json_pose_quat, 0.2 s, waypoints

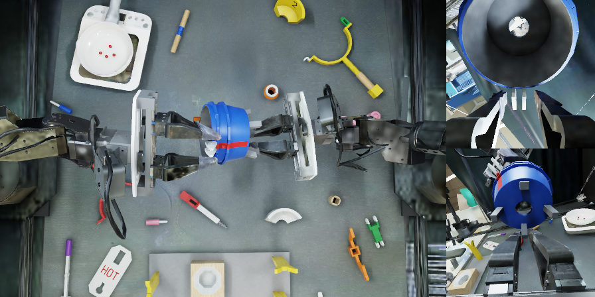R 54 -33 204, -7 99 12, 96 10 -26, 9. L 35 22 310, -10 -99 -3, 87 -11 48, 31. Camera 0 7 849, 7 0 -100, 0 -100 0
{"right": {"position": [0.054, -0.033, 0.204], "rotation": [0.609, -0.514, -0.421, -0.432], "gripper": 0.009}, "left": {"position": [0.035, 0.022, 0.310], "rotation": [0.580, 0.636, 0.333, -0.385], "gripper": 0.031}}

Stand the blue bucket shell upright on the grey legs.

{"right": {"position": [0.054, -0.033, 0.203], "rotation": [0.607, -0.516, -0.421, -0.433], "gripper": 0.000}, "left": {"gripper": 0.001}}
